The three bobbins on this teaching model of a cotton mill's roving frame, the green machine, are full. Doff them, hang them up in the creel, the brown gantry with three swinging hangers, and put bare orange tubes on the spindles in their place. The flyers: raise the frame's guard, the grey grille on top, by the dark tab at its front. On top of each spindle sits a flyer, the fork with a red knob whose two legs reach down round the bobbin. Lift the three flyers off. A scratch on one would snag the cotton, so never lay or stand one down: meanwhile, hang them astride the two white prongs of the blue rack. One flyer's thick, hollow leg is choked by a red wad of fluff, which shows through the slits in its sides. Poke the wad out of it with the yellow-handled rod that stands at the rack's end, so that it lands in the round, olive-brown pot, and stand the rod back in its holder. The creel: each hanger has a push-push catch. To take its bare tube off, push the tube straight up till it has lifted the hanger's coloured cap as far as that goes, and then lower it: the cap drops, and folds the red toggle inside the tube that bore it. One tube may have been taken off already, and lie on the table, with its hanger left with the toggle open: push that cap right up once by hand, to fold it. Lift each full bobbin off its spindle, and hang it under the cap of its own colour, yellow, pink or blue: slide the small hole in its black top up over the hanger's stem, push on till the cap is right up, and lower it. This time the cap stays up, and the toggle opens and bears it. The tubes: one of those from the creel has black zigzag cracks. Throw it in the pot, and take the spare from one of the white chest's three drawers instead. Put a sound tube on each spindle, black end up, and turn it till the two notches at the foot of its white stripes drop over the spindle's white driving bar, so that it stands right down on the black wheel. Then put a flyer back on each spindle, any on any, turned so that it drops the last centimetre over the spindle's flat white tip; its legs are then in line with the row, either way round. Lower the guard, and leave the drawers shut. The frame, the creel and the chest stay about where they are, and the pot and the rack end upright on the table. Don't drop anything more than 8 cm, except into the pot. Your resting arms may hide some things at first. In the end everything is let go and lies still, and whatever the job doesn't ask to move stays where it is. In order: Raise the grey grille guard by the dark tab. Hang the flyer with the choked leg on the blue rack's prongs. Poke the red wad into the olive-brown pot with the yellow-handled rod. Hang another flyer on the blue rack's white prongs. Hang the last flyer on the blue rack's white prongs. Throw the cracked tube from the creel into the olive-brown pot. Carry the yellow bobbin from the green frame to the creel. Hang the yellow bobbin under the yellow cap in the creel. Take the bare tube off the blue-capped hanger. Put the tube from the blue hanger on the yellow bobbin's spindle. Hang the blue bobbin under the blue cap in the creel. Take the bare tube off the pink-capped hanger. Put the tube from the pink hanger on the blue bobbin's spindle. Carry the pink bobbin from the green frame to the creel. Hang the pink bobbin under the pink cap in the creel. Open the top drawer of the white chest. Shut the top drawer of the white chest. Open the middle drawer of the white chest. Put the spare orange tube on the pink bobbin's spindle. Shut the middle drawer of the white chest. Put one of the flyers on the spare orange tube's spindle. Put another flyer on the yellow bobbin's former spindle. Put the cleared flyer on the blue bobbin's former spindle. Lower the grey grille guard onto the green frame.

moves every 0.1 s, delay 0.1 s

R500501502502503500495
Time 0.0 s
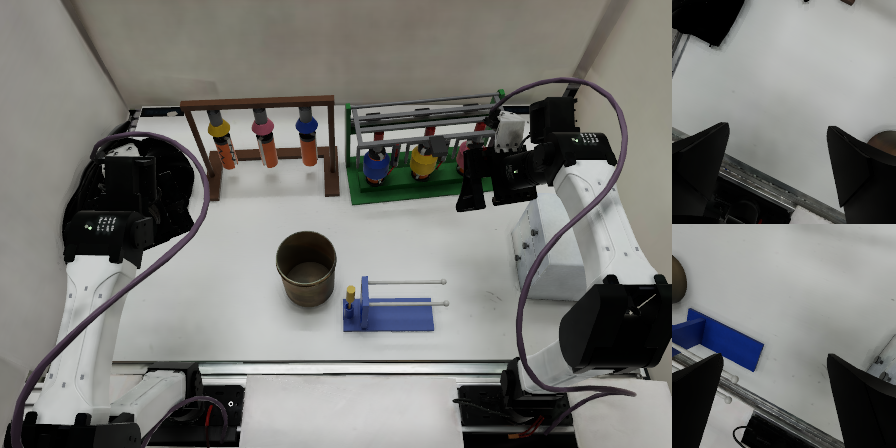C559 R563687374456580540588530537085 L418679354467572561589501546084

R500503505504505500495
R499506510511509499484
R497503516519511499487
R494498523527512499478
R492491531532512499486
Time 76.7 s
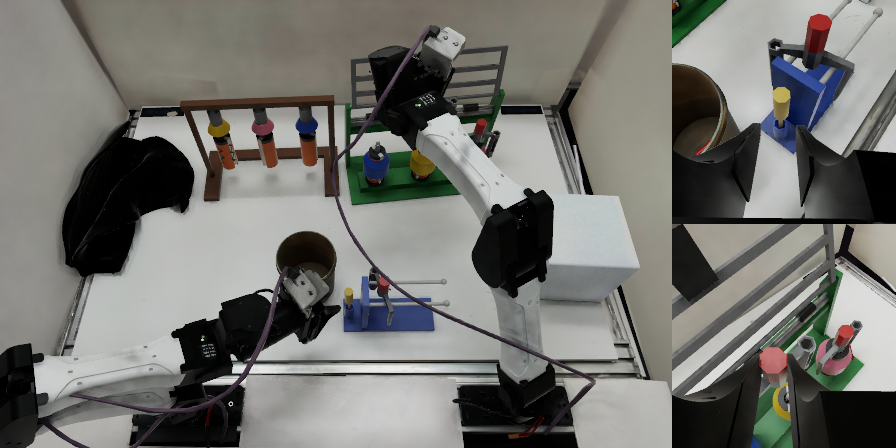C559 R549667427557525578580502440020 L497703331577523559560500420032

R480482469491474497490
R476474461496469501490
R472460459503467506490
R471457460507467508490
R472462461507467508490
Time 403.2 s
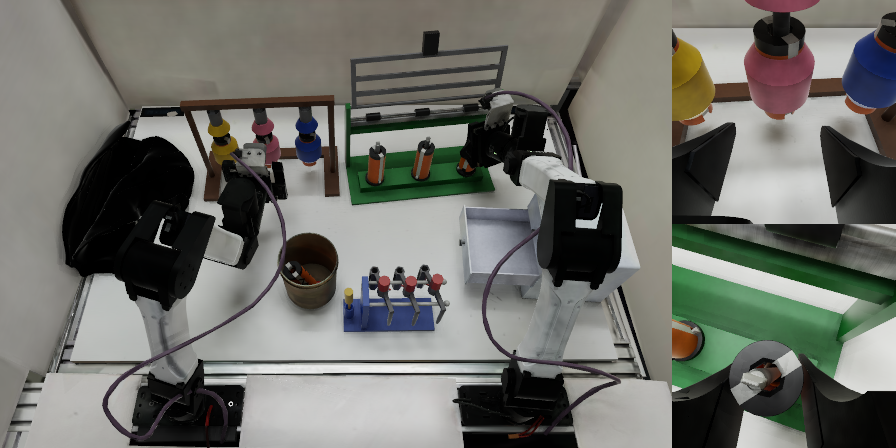C559 R574717432465550579592503538038 L456713416506508600600499494073

R515508500500533498500
R515507499500532498500
R516506499500532499500
R515506498500532499500
R516506497501532499500
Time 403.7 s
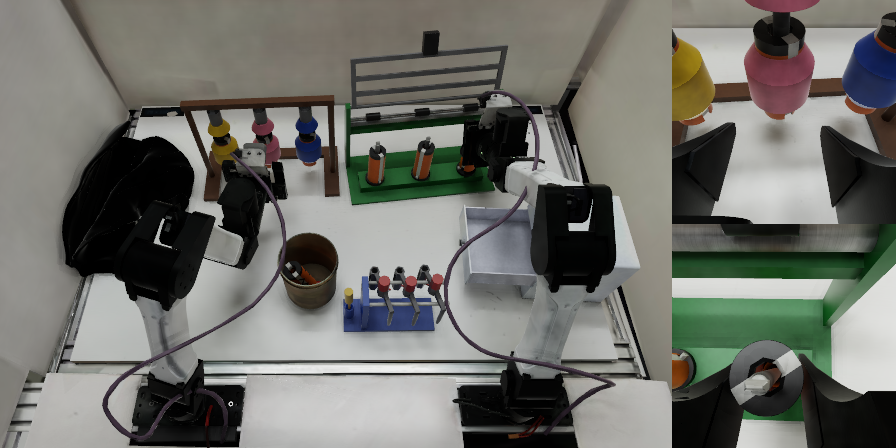C559 R576717433491551586600502510038 L456713416506508600600499494073

R515505496501532499500
R515505495502531499500
R515505494502531500500
R514505494501530499500
R514505494501530499500
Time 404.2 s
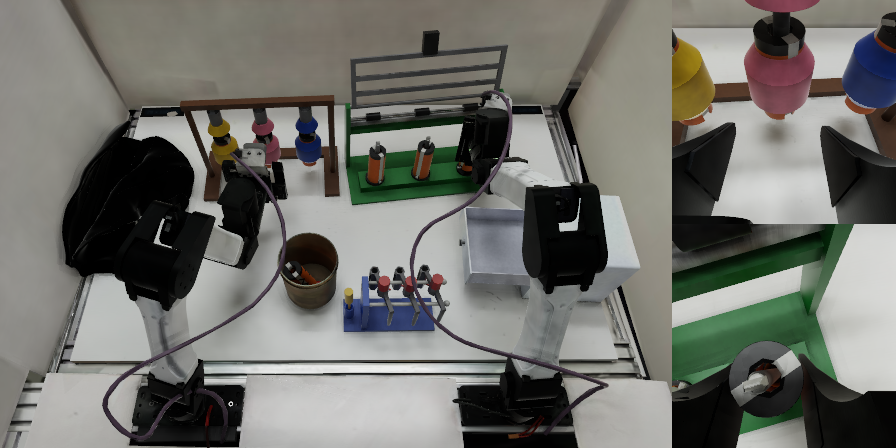C559 R577717432516550585598504480038 L456713416506508600600499494073

R513504494500530498500
R511504494499528498500
R509505494499526498500
R506504495498519498500
R503504496498513497500
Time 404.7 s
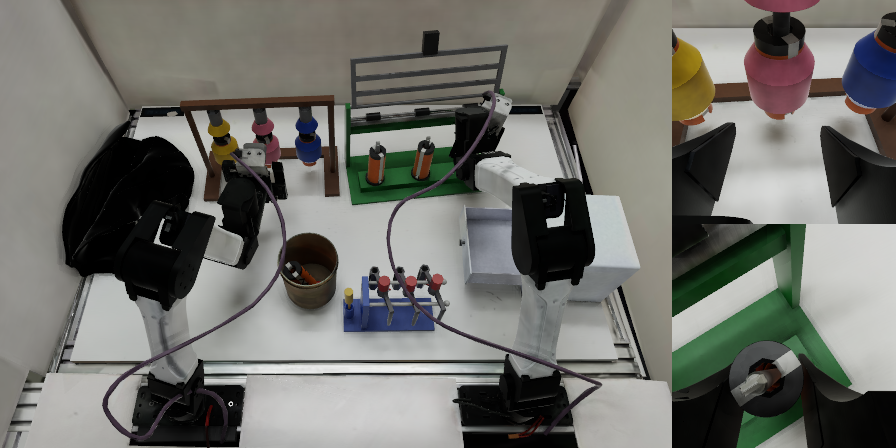C559 R578718432537551578589504455038 L456713416506508600600499494073

R502502496498509497500
R502500496499506497500
R502500496499505497500
R502500497499504496500
R502500497499504496500
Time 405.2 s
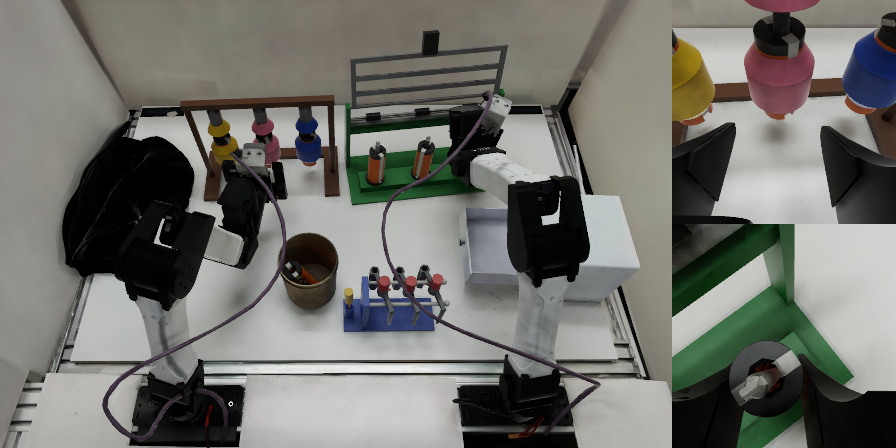C559 R578719431540552576587504451038 L456713416506508600600499494073

R502500497499504496500
R502500497500503497500
R502500497500502497500
R502500498
R502501498
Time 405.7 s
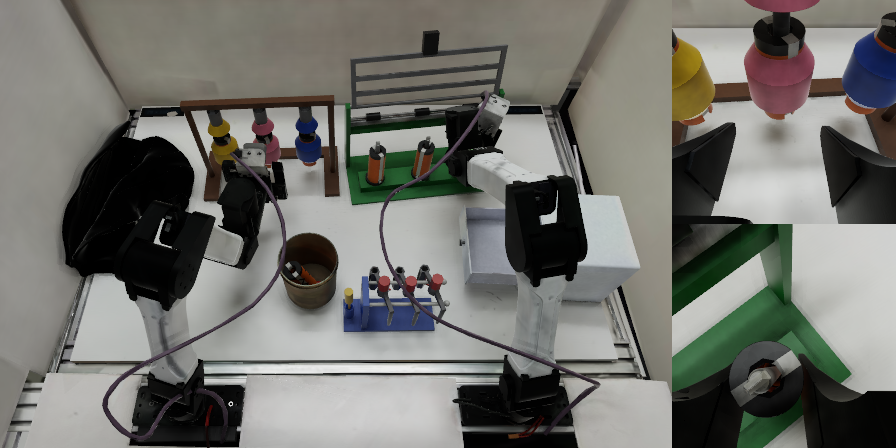C559 R578719431543551575586502449038 L456713416506508600600499494073

R502501499
R502501499
R502501499
R502501499
R502501499
R502501499
R501501499
R501501499
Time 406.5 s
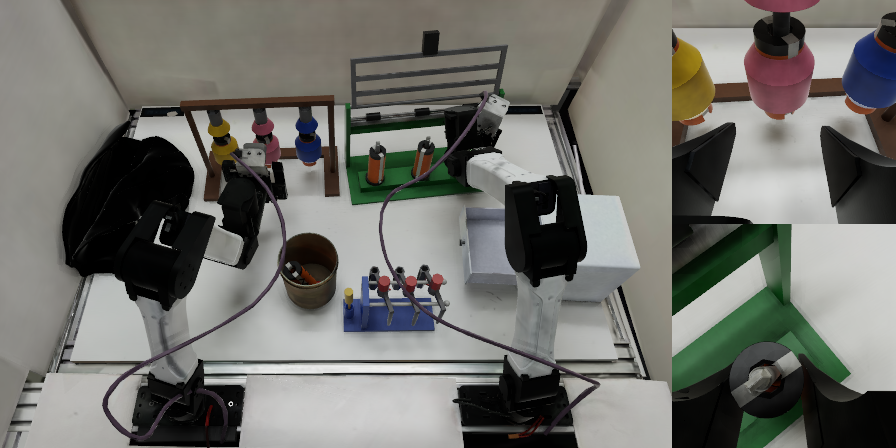C559 R578719431544550575586501449038 L456713416506508600600499494073

hold
hold
R500501499499500500531
R500501499499500500531
R500501499499500501524
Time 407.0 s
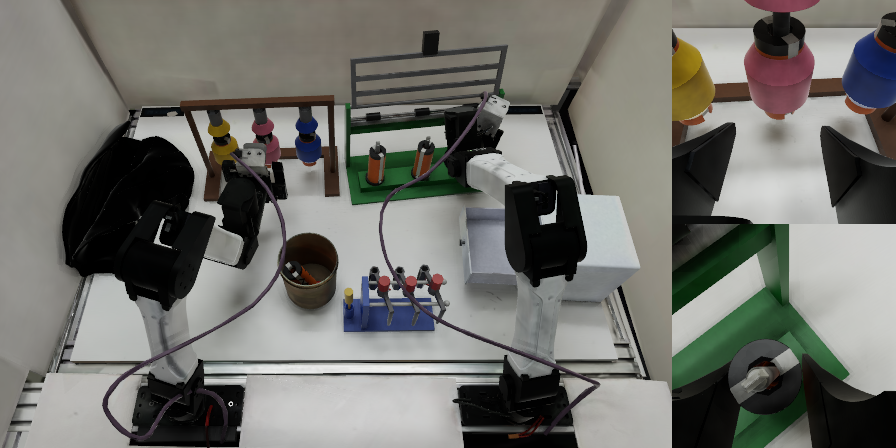C559 R578719431545550574585501448067 L456713416506508600600499494073

hold
hold
hold
hold
R499499502
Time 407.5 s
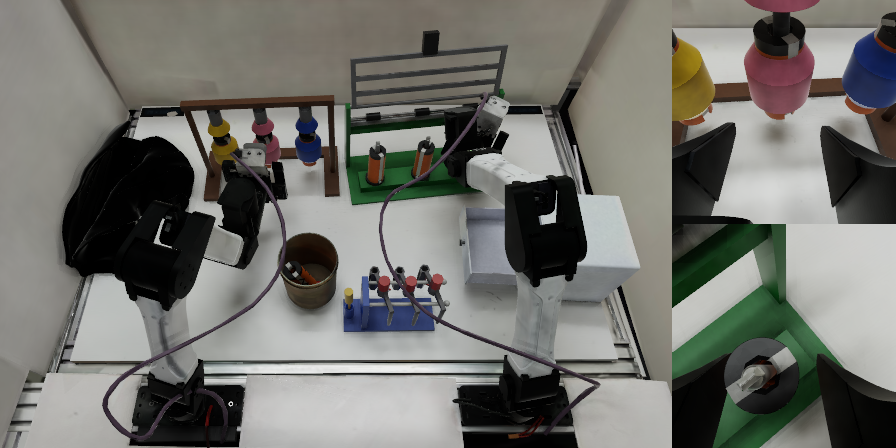C559 R578719430545551574585500448068 L456713416506508600600499494073

R499498502
R499498502
R499498502
R499498502
R499498502
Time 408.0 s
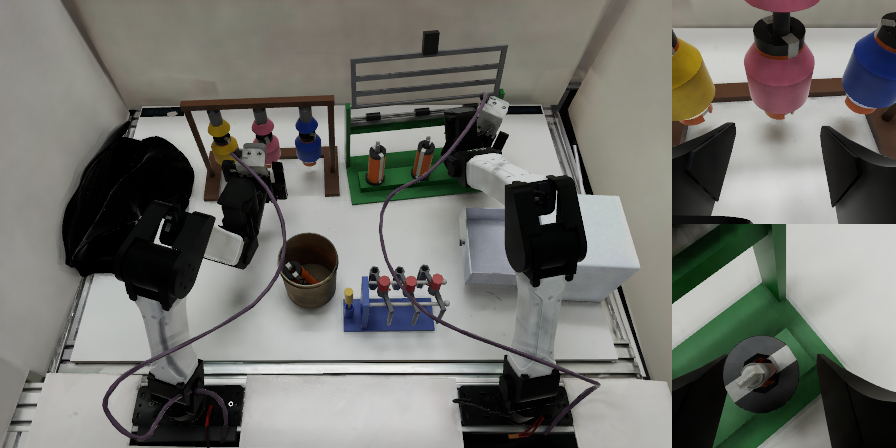C559 R578720430544551574586500449068 L456713416506508600600499494073

R499497502
R499497502
R499497502
R500497502
R500497502
R500497502
R500498502
R500499501
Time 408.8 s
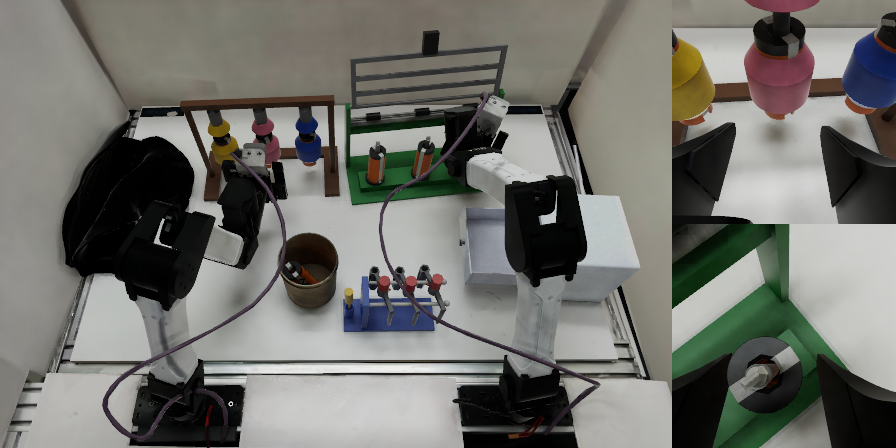C559 R578719431544551574586501449068 L456713416506508600600499494073

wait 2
R498499495501501499500
R496497490502503499500
R490496479502503500500
R483494468503504500500
R479484462503504501500
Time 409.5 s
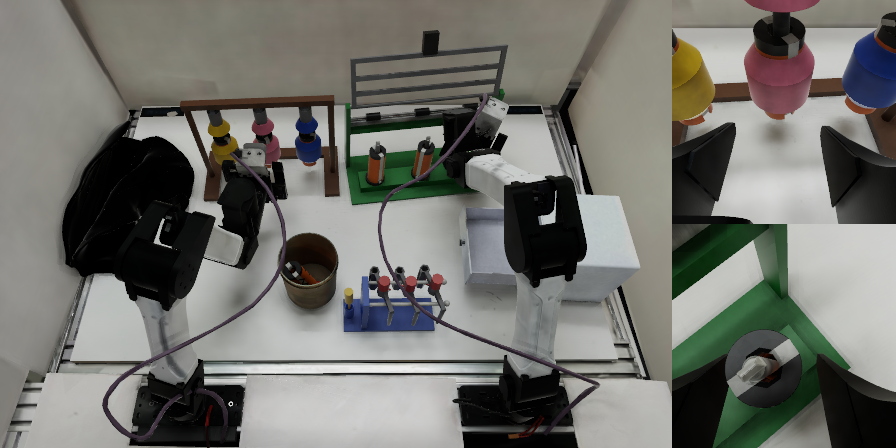C559 R576722427544553572585500448068 L456713416506508600600499494073

R480469463505506502500
R487454463504509505494
R494450459501513506494
R498454450497515507489
R497456445495517508492
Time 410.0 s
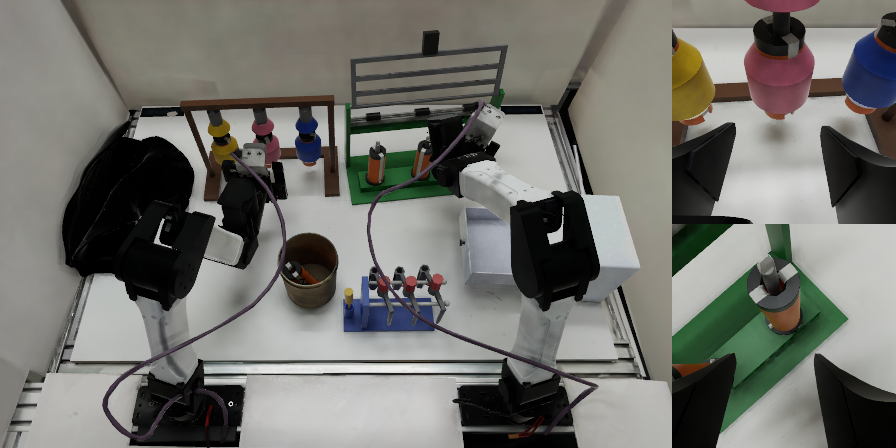C559 R568708415545554571581509442061 L456713416506508600600499494073

R496466441494517508485
R497476438492517508490
R500486441492516507493
R500497441490516506486
R498503442491516506486
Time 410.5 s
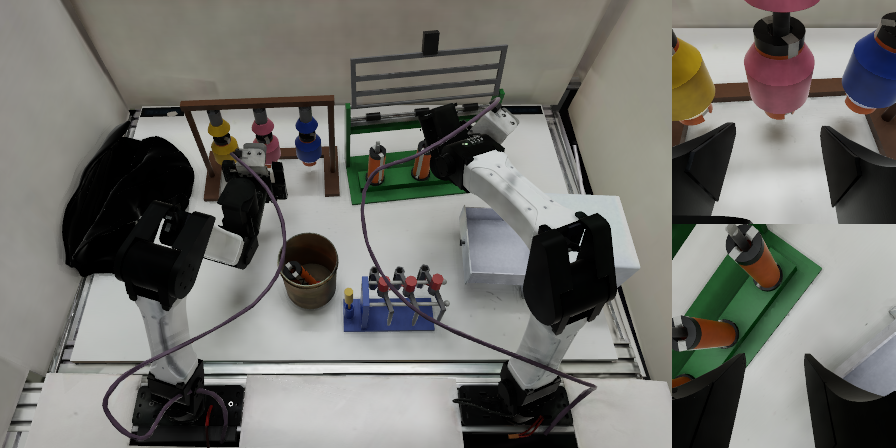C559 R564699399548564560568516429044 L456713416506508600600499494073

R495505441491516506490
R491509443491515506485
R488512444490514507486
R488514449490512506490
R484518451489511505487
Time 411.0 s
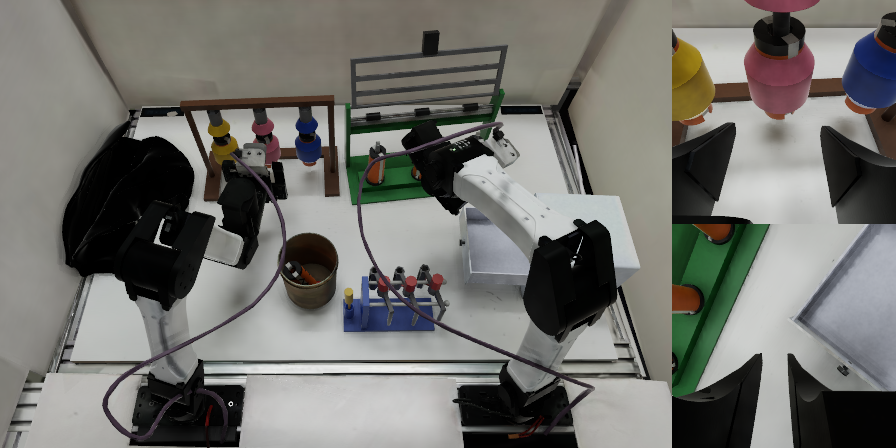C559 R558703382549574546555514418020 L456713416506508600600499494073

R482521452488510504489
R485520458488508503492
R494525461487505500500
R503529465486504497500
R509531466486502495500
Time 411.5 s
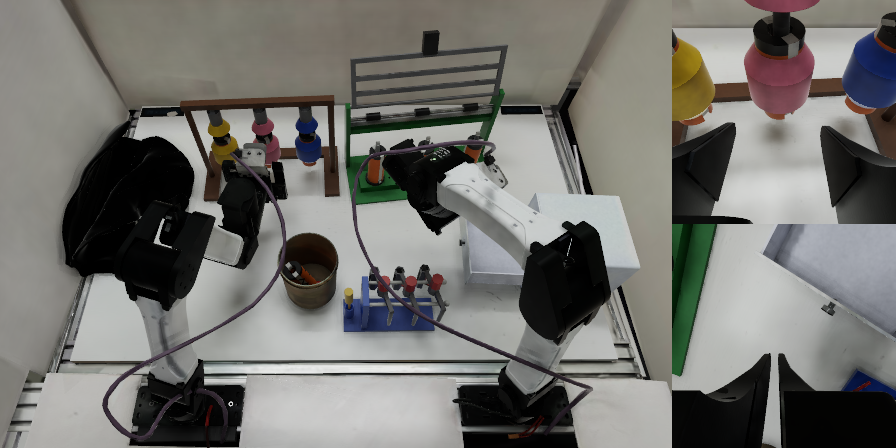C559 R551707373546581537546513412007 L456713416506508600600499494073

R509524471488500495500
R511521476490499494500
R512517480492498495500
R513517481493498495500
R513515483494498495500
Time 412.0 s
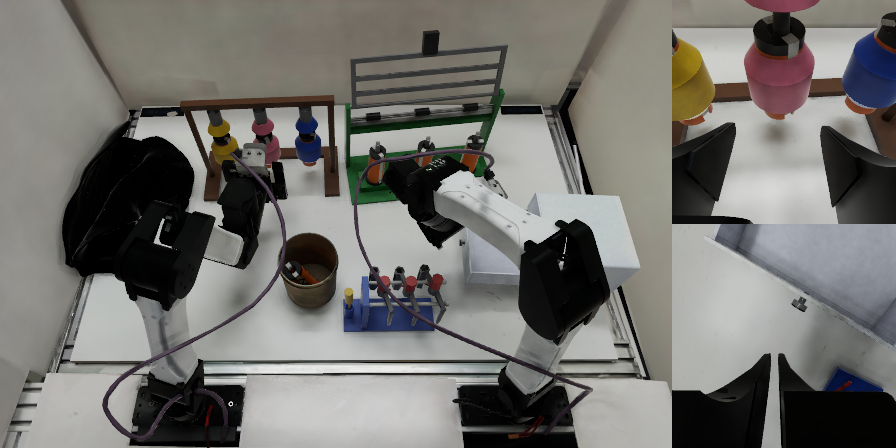C559 R553713367549582530546505411007 L456713416506508600600499494073

R512510485495498496500
R513508487496498496500
R514507487496498497500
R514507486496498497500
R512504487497498497500
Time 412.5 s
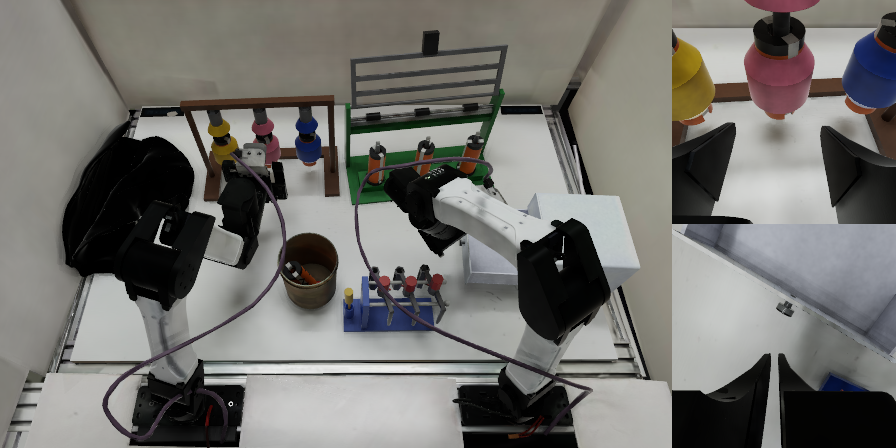C559 R554717366549582529546504411007 L456713416506508600600499494073

R511502488497498497500
R509501489497498497500
R509501489496498497500
R509501489496498496500
R510501488496498496500
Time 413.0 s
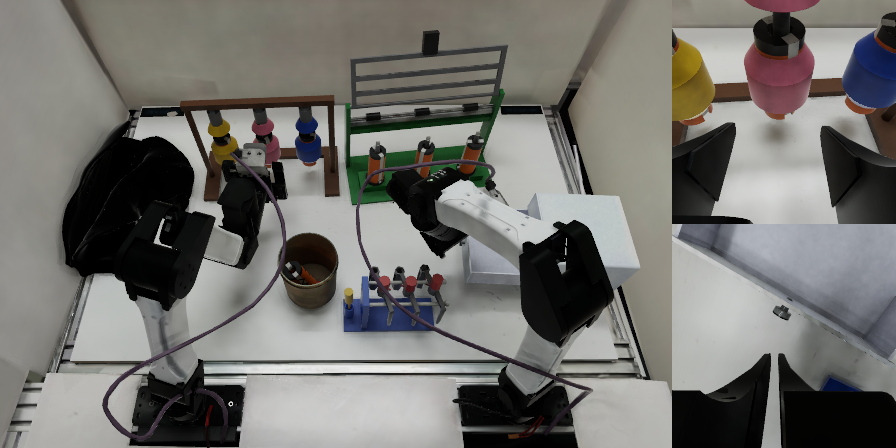C559 R555717365549582529546504411007 L456713416506508600600499494073

R509501490496498497500
R507500492497499497500
R505499495498500498500
R504500497
R503500498
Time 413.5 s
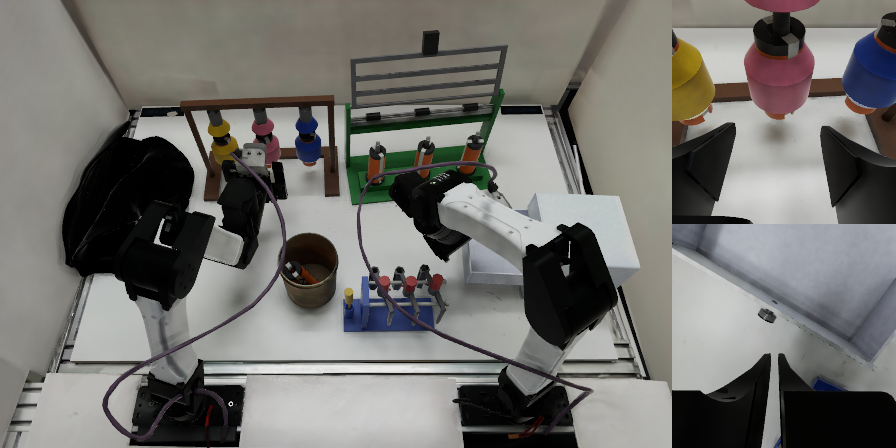C559 R556717363550582528547501412007 L456713416506508600600499494073

R502500499
hold
hold
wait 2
R506500500500499499500
R512499500499498498500
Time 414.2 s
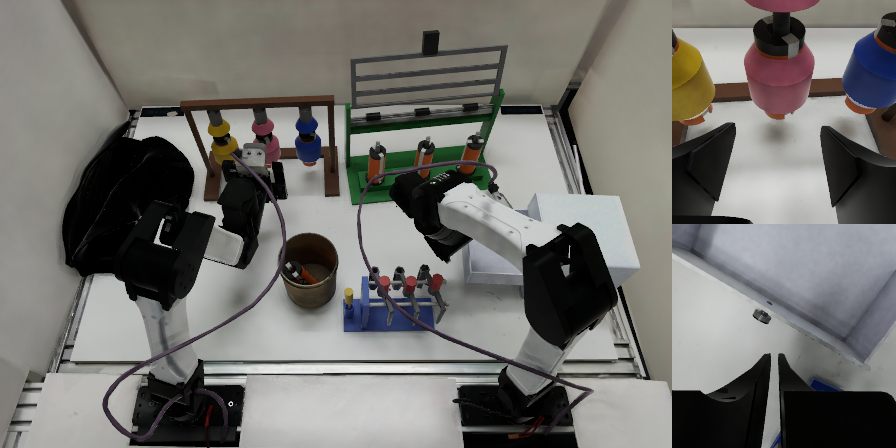C559 R557718362550582527547500412007 L456713416506508600600499494073

R520498501501499497500
R524495504504500497500
R531493506508504493500
R537492508511507488500
R543493507511508484500
